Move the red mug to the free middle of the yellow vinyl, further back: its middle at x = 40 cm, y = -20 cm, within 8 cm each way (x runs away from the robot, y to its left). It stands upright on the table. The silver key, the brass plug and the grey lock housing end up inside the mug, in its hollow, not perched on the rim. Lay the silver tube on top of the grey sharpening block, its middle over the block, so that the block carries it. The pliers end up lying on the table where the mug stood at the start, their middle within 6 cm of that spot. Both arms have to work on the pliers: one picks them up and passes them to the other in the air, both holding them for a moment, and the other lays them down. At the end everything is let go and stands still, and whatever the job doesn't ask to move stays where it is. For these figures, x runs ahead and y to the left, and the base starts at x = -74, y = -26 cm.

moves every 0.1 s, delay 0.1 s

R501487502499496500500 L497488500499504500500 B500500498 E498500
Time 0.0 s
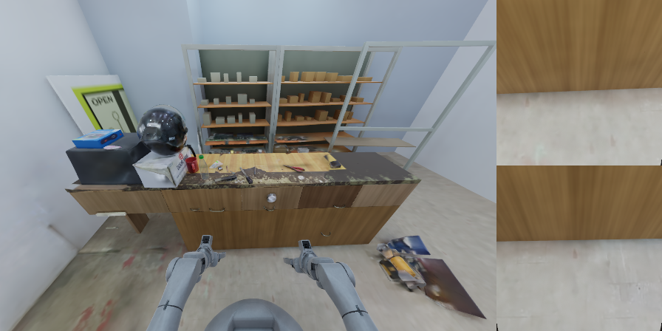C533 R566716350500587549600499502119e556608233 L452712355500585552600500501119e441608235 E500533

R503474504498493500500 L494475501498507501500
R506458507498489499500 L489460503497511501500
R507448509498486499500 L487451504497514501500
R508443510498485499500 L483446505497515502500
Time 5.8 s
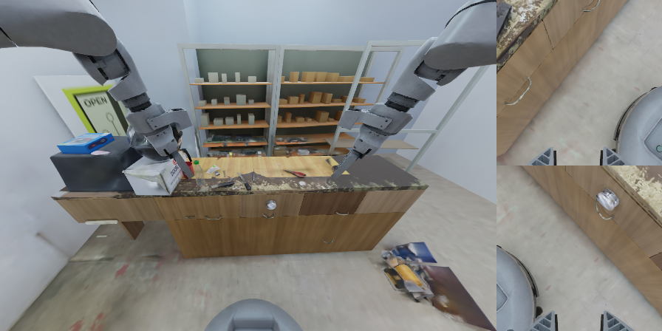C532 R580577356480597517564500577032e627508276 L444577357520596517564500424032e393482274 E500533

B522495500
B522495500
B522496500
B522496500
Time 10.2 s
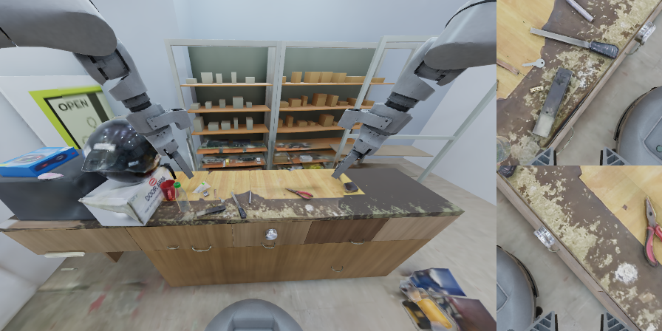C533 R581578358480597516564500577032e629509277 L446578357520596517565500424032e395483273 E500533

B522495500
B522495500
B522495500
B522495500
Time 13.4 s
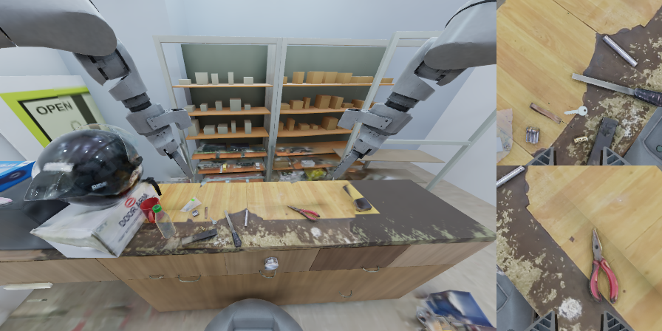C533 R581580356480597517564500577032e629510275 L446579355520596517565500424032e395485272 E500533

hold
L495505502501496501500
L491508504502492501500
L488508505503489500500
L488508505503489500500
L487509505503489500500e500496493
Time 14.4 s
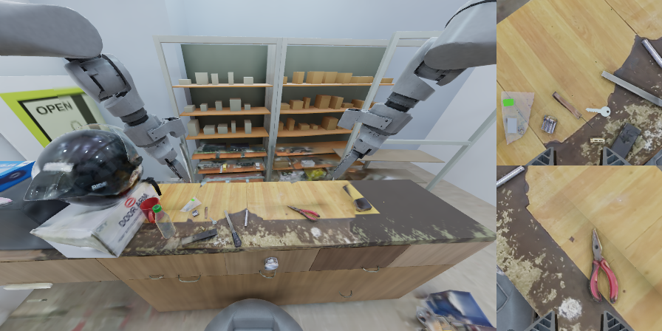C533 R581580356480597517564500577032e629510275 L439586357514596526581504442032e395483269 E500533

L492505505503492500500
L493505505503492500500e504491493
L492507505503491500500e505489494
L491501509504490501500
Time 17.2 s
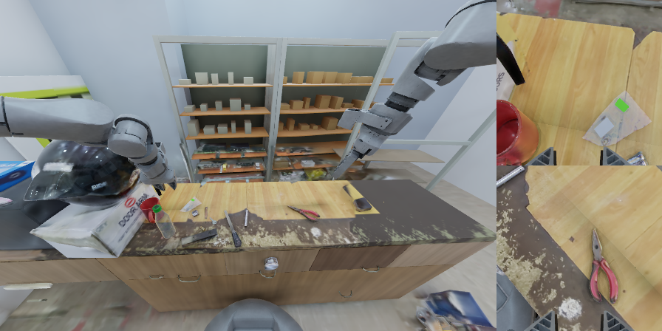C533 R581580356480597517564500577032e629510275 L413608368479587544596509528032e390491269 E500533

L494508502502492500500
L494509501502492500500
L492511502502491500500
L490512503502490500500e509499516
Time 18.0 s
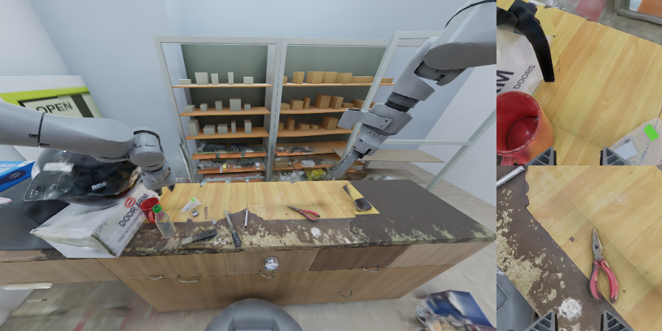C533 R581580356480597517564500577032e629510275 L406614371467584542585507552032e395491278 E500533

L492511500501492500500
L492510501501492500500e513497516
L491510503502491500500e515496518
L489508504502491501500
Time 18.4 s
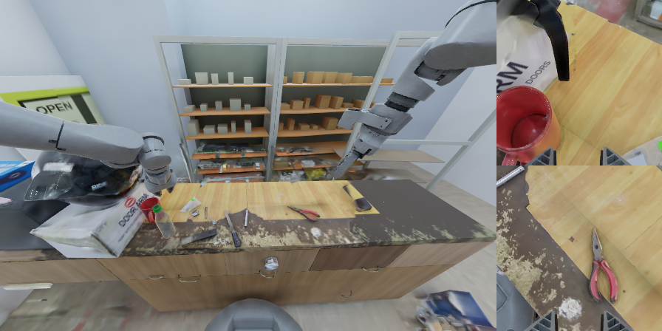C533 R581580356480597517564500577032e629510275 L403618372463584540578505562032e398492283 E500533

L491509502502492501500
L492509501501492501500
L493509500501493500500
L494508501501494500500
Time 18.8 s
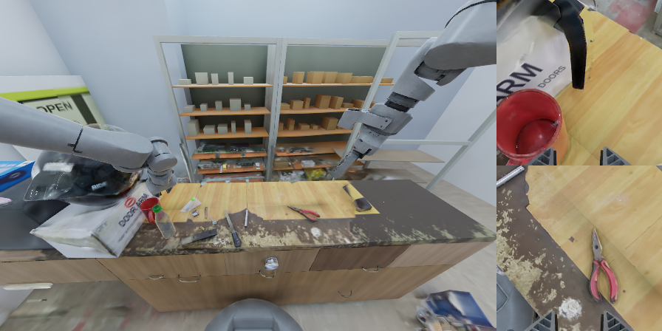C533 R581580356480597517564500577032e629510275 L399621373457582538571504571032e401493289 E500533

L495507501501494500500e510501511
L495506501501494500500e510500511
L495505502501495501500
L497505501500497500500
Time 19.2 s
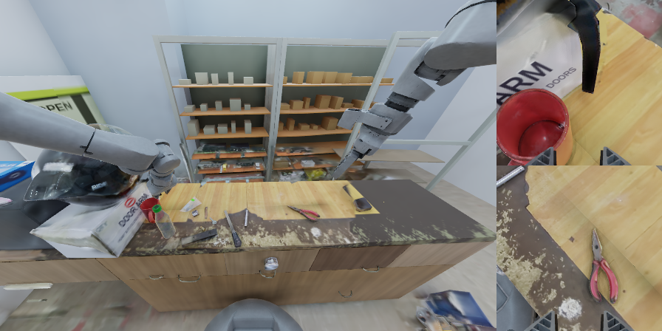C533 R581580356480597517564500577032e629510275 L397623374454581536565503576032e403494292 E500533

L497505500500497500500
L497504500500497500500
L497504500501497500500
L497504500501497500500
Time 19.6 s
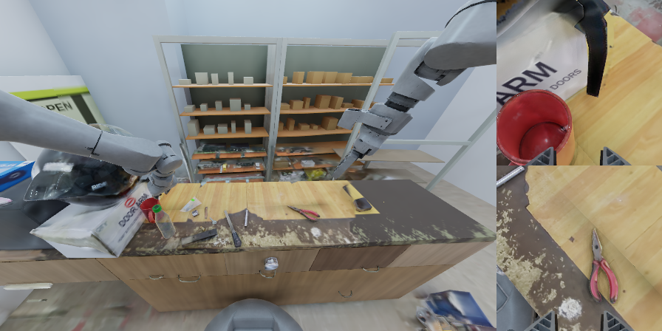C533 R581580356480597517564500577032e629510275 L395624374453581535561502579032e404496294 E500533

L498503500500497500500
L499503500500497500500
L499503500
L498503500500498500500
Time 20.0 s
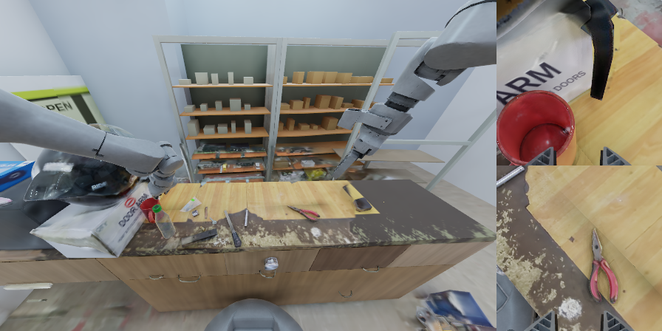C533 R581580356480597517564500577032e629510275 L395625375451580534559502581032e405497295 E500533

L498503500500497500500
L498503500
L499503500500498500500
L499503500
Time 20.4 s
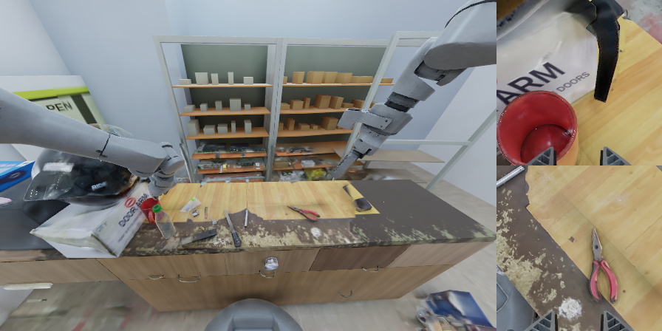C533 R581580356480597517564500577032e629510275 L394626375450580533556501583032e406498296 E500533

L499503500501498500500
L498503500501497500500
L499503500
L499503500500498500500
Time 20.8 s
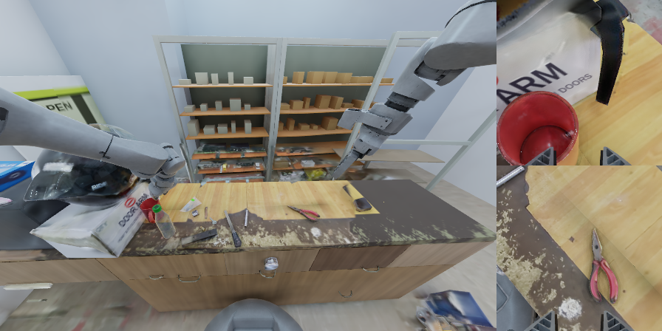C533 R581580356480597517564500577032e629510275 L393627375449580532554500584032e406499297 E500533

hold
hold
hold
hold
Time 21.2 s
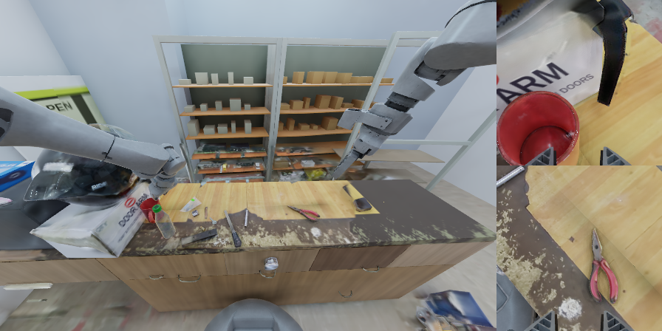C533 R581580356480597517564500577032e629510275 L393627375449580532553500585032e406499298 E500533

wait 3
L496503502
L491507505
L490510506499500499500
L489511505
L490510505
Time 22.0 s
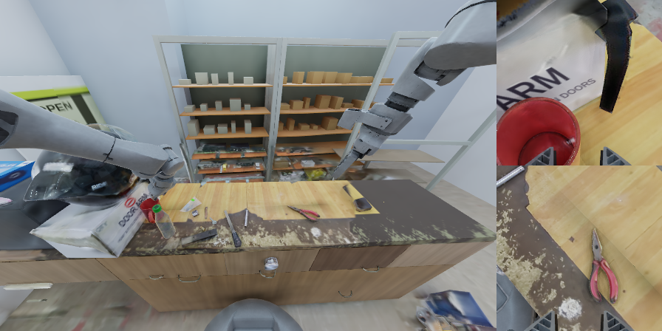C533 R581580356480597517564500577032e629510275 L389629377449580531552500585032e406501299 E500533

L494507503
L495508503
L494511504
L492513504
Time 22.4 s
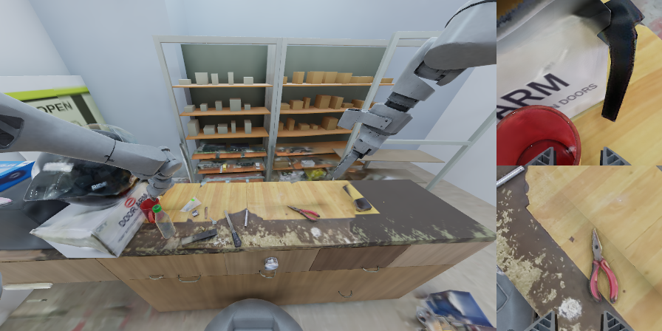C533 R581580356480597517564500577032e629510275 L386632379449580531552500585032e406503299 E500533

L492513504e496512501
L493513504e496512501
L494511500
L496508501
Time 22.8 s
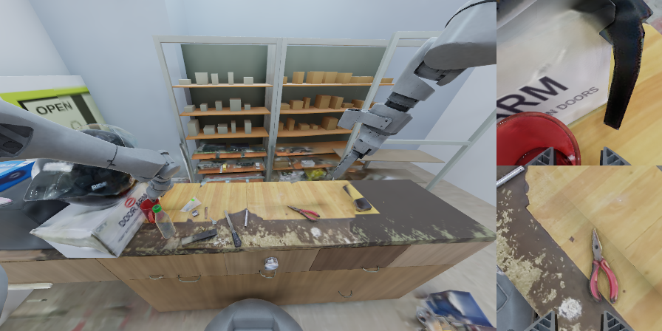C533 R581580356480597517564500577032e629510275 L383637380449580531552500586032e405507300 E500533

L497506503
L498505502
L500504502
L501502502500501500468
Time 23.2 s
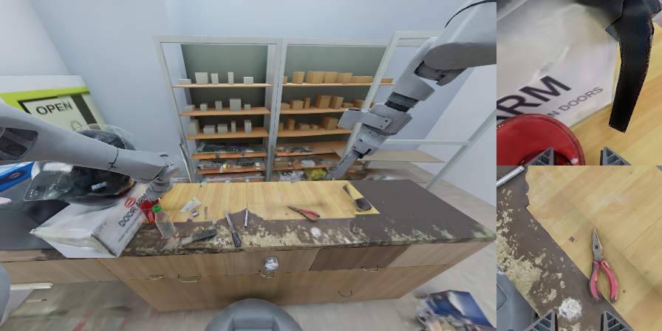C533 R581580356480597517564500577032e629510275 L382639381449580530552500586032e405508301 E500533

L501501501500501499468
L501500501500501499486
L501500500500500500493
L501500500500500500493
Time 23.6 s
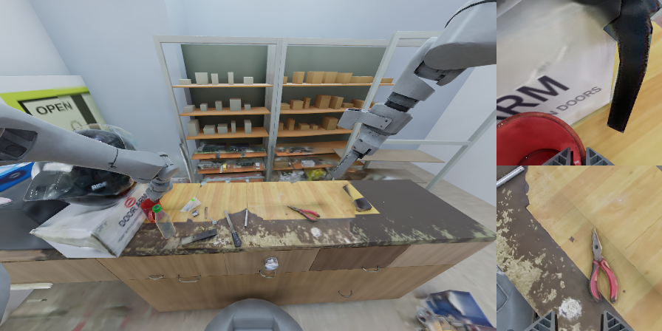C533 R581580356480597517564500577032e629510275 L382639381449581531552500585007e405508301 E500533

L500501500500500500493
L507490503500502500493
L515480505500504500493
L529471513500508500493
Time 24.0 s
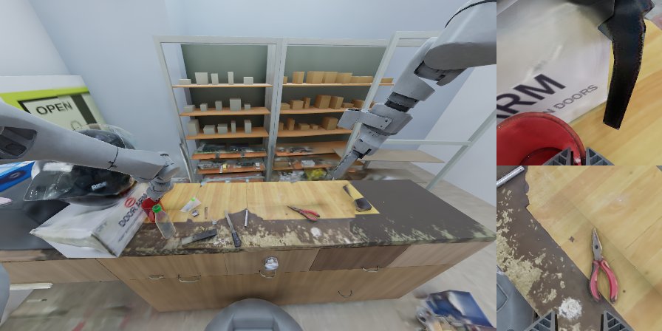C533 R581580356480597517564500577032e629510275 L384637381450581531553500585007e405507300 E500533

L539468519500511500493
L545466522501513500493
L545466522501513501493
L527479514501508501493
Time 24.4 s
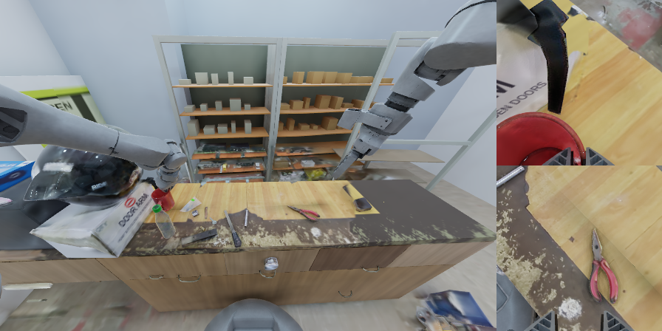C533 R581580356480597517564500577032e629510275 L399626388455581538565500576007e408500300 E500533

L509491506500503501493
hold
L499498501
L499498501
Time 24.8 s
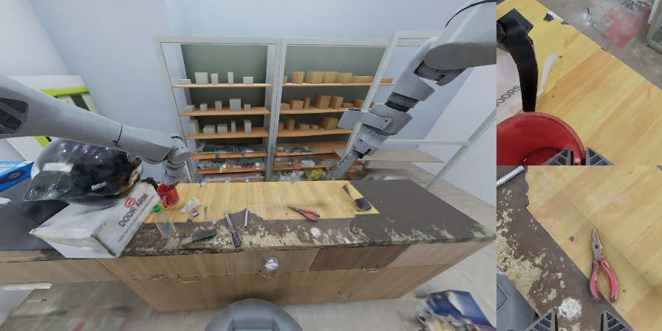C533 R581580356480597517564500577032e629510275 L404623390457581540569501573007e409498300 E500533

L499498501
hold
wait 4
L516500511501506500494e504501504
L559502537502521501494e520504516
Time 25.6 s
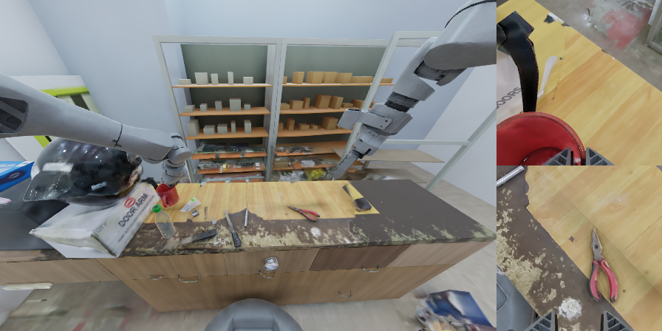C533 R581580356480597517564500577032e629510275 L404622391457581541570501572007e411498301 E500533

L614510554502538502493e538509528
L652522544499546501494e550516534
L598522516498529501494e533513521
L586525500497524501494e529514517
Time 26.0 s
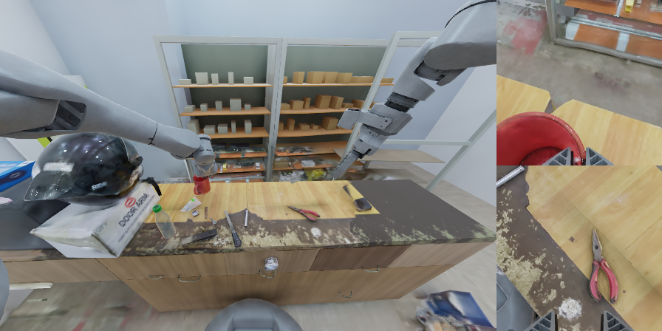C533 R582580356480597517564500577032e629510275 L447624410481579558595499532007e423500309 E500533

L576519498498521500494e525513513
L550514495498513499494e516508508
L510508497499503500494
L501502500
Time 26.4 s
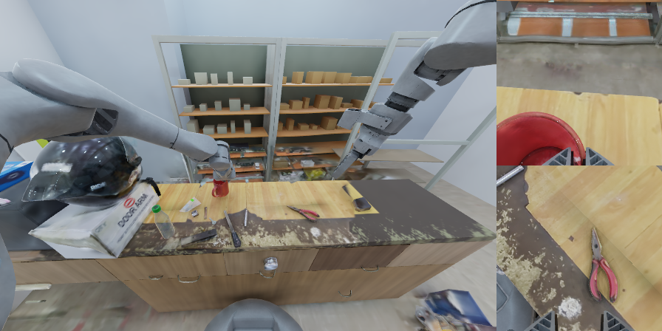C533 R581580356480597517564500577032e629510275 L470630409493580559599500511007e430504313 E500533

L500502500
L500502499
L500502499
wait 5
L500506500
L500512501
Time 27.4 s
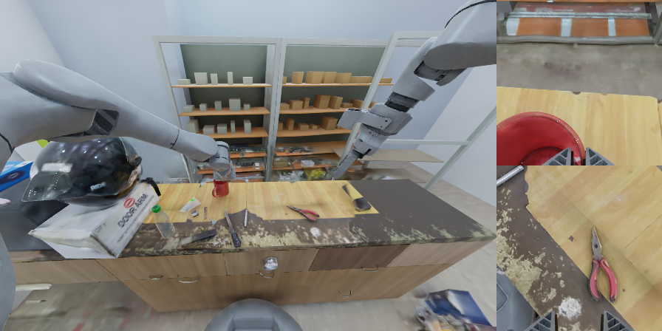C533 R581580356480597517564500577032e629510275 L470630409494580559599500511007e431504313 E500533

L500516501
L500516501
L500516501e511506505
L500512501499500501494e511503504
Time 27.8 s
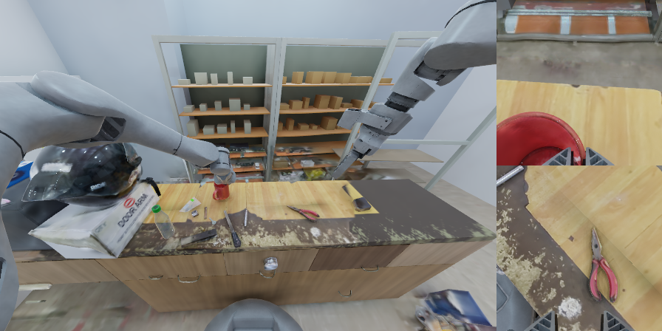C533 R581580356480597517564500577032e629510275 L470636409494580559599500511007e432507315 E500533

L502505501
L501503500
L500503500
L500503500
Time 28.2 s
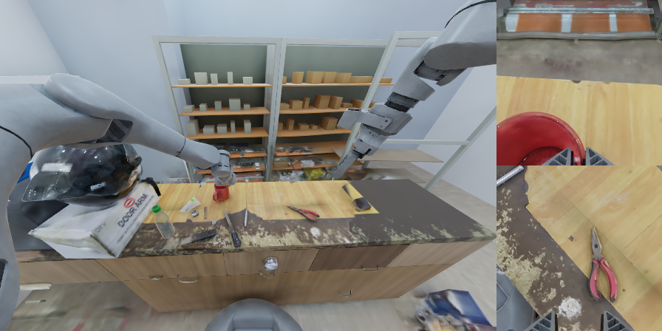C533 R581580356480597517564500577032e629510275 L470639410493580559599500511007e434509316 E500533

L501503499500500500517
L501503498500500500517
L500503498500500500515
L500502499
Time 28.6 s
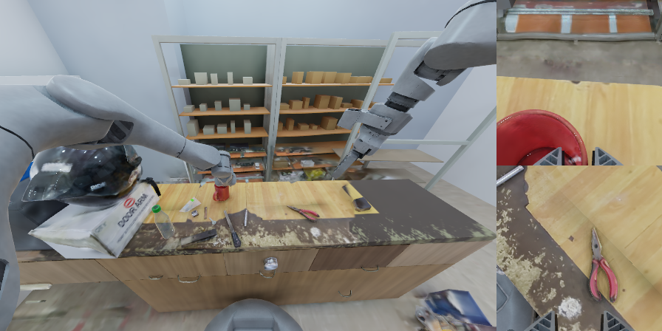C533 R581580356480597517564500577032e629510275 L470639410493580559599500511021e434509316 E500533

L500501498
hold
hold
L500485493
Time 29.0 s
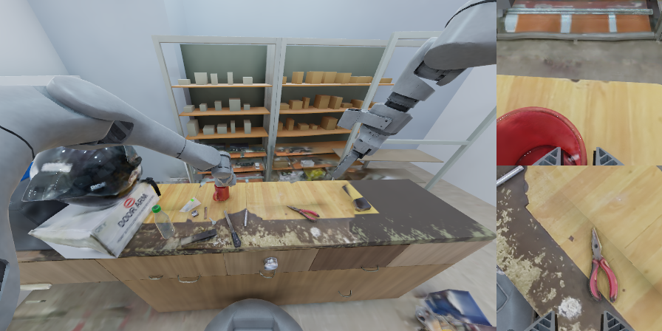C533 R581580356480597517564500577032e629510275 L470639410493580559599500511022e434508316 E500533

L501471487
L501461486
L502458486e493466485
L502472493e499476490
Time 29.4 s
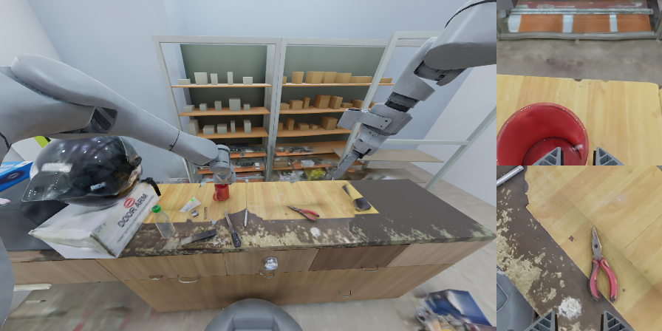C533 R581580356480597517564500577032e629510275 L470630404493581559599501511022e431502313 E500533

L501486500
L501497500
hold
hold
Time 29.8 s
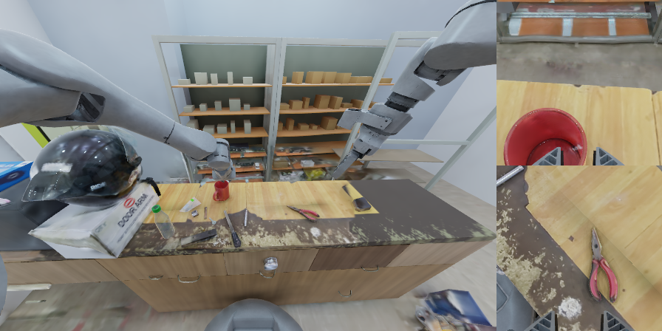C533 R581580356480597517564500577032e629510275 L471625403493580559599501511022e430497310 E500533

hold
L488504495498498500500e495500498
L455514479495494501500e478499492
L423527456491489500500e458500483
L413534434487486498500e445502474
L428535422486486495500e444505468
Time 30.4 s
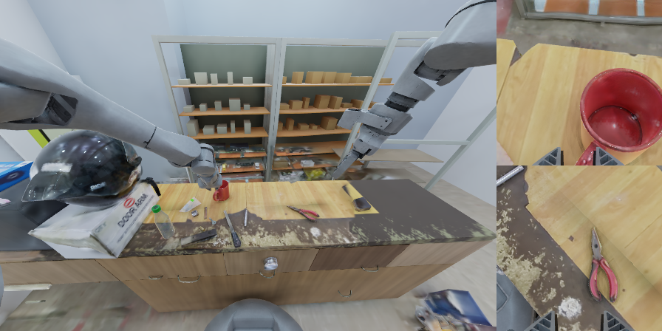C533 R581580356480597517564500577032e629510275 L449633390487586550598503521022e421497306 E500533

L453531425488488494500e452508469
L479519448493492494500e468507478
L494506479497497497500e486503489
L500499498
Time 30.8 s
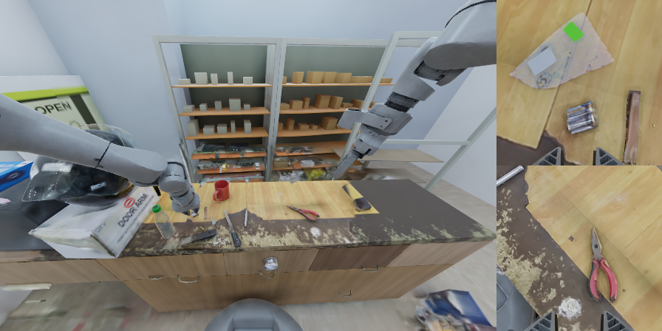C533 R581580356480597517564500577032e629510275 L432644364486593535594501535022e405499296 E500533

L501498502
L500499502
hold
hold
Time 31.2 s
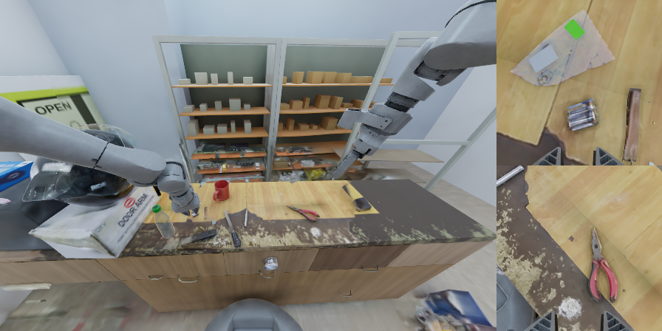C533 R581580356480597517564500577032e629510275 L433644364487593535594500535022e404499296 E500533

hold
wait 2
L502499503501501499500e499500499
L507497513503505499500e500500500
L514494524506511498500e501499501
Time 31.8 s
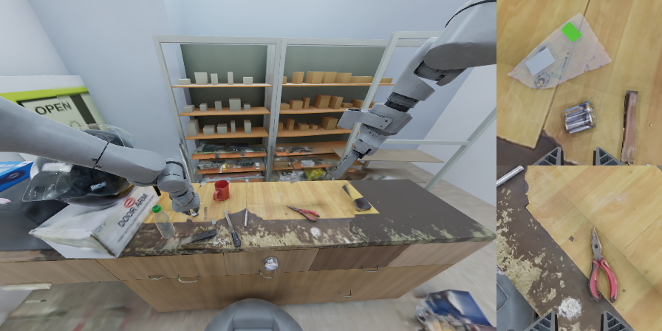C533 R581580356480597517564500577032e629510275 L433644366488592536594499533022e404499296 E500533

L521492532507516497500e502499501
L524491533507521497500e503498501
L526490532507525498500e503498502
L524493524505527499500e504497502
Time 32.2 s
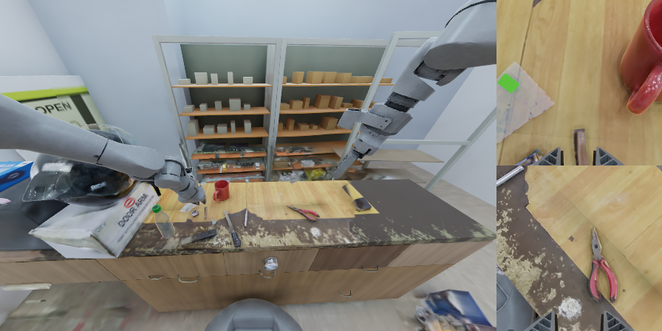C533 R581580356480597517564500577032e629510275 L442640379502588547600494507022e405499296 E500533

L519496514502528500500e504497503
L510500503499528502500e505497502
L498505493497527505500e505497502
L486508485494524507500e505497502
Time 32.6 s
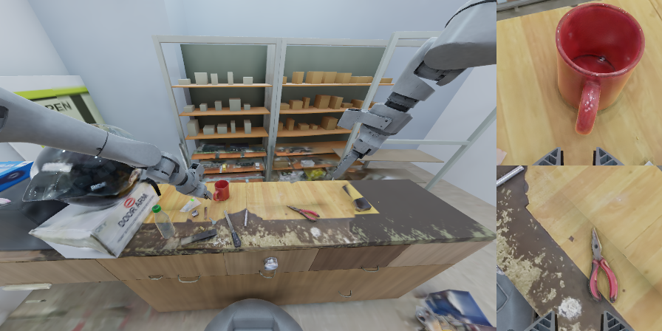C533 R581580356480597517564500577032e629510275 L449639383520587545594495467022e406498297 E500533

L475510479491521508500e504497502
L466508477490518509500e504497502
L460506477490514509500e504497502
L459504478490510509500e504498502
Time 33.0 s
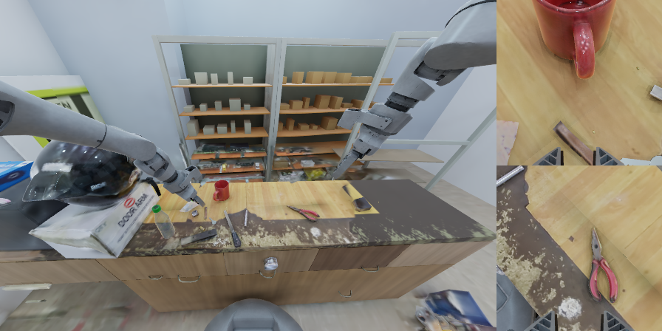C533 R581580356480597517564500577032e629510275 L439643375521594527581499441022e408497298 E500533

L462501482491507508500e503498501
L471499486493504506500e502499501
L482500491496502504500e501499501
L494500496e501499500
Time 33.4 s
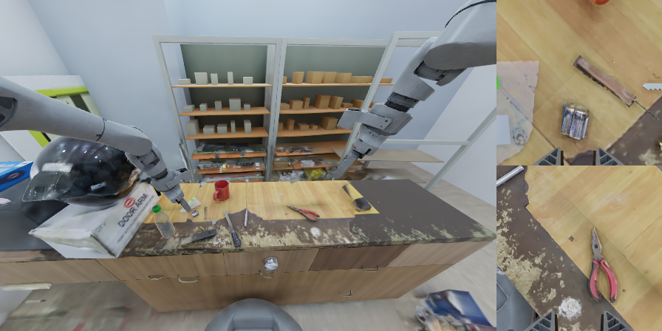C533 R581580356480597517564500577032e629510275 L425643368513598515575500434022e409497299 E500533

hold
hold
hold
hold
L503504503500499499525
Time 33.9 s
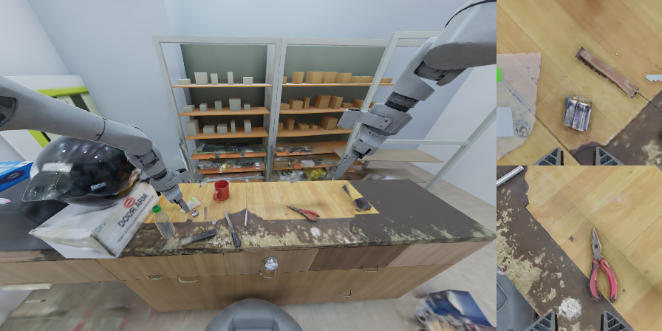C533 R581580356480597517564500577032e629510275 L424643368512598514575500434022e409497299 E500533

L506509505500499499525
L507513506500498499515
L507513507
L505510505
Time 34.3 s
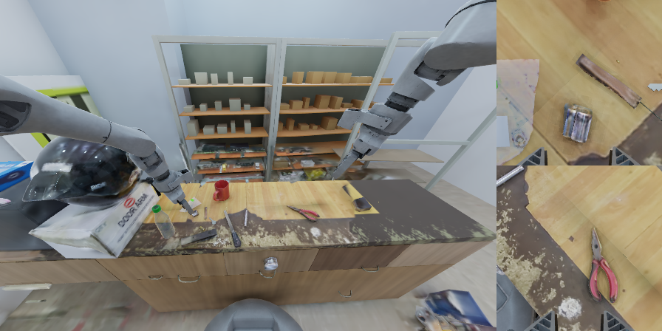C533 R581580356480597517564500577032e629510275 L426646370513598515576500435045e410499301 E500533

L504511504e498512504
L503513503e498513504
L499518499
L501518501
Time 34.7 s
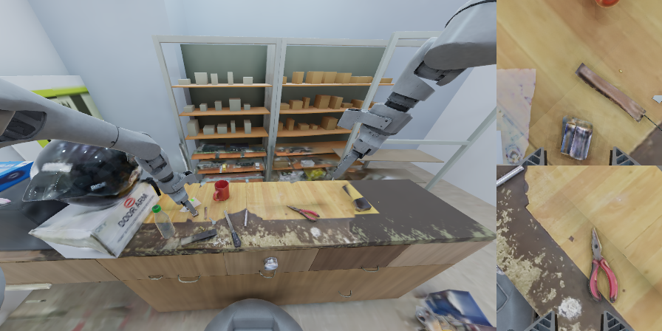C533 R581580356480597517564500577032e629510275 L428650371513598515576500435046e411503303 E500533

L503512502
L502509501
L502507502
L502506502
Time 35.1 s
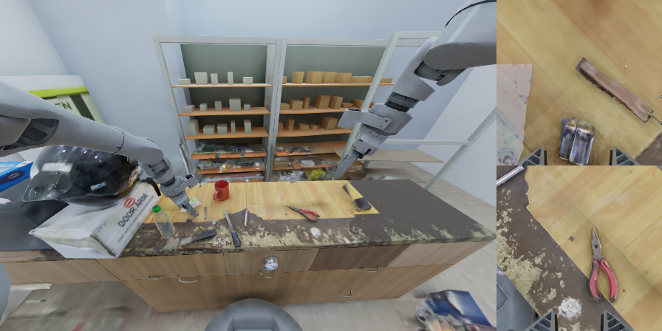C533 R581580356480597517564500577032e629510275 L428655372513598514576500435046e412506305 E500533

L502505502
L502502502500499500460
L501501501500499500460
L500500500500500500473
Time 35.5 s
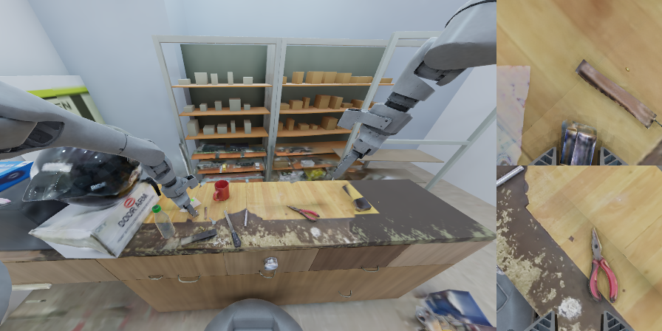C533 R581580356480597517564500577032e629510275 L429656372513598514576500436025e412507306 E500533

L500501500500500500480
L500501500500500500480
L500501500500500500480
L502487502
L503474504
